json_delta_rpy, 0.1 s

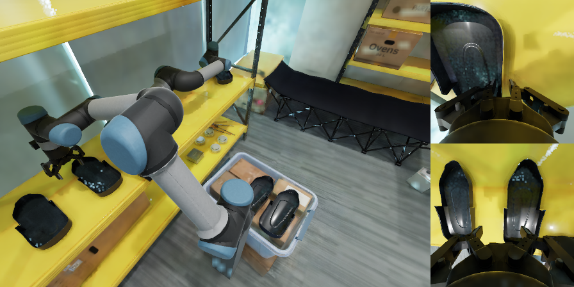R -259 403 153, -7 0 -100, 100 4 -7, 85. L 961 485 36, 31 20 -93, -78 62 -12, 31. Camera -351 -385 848, 58 38 -72, 54 -84 0

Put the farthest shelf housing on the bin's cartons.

{"left": {"position": {"x": 0.0, "y": 0.8, "z": 0.5}, "grip": 0.00}}
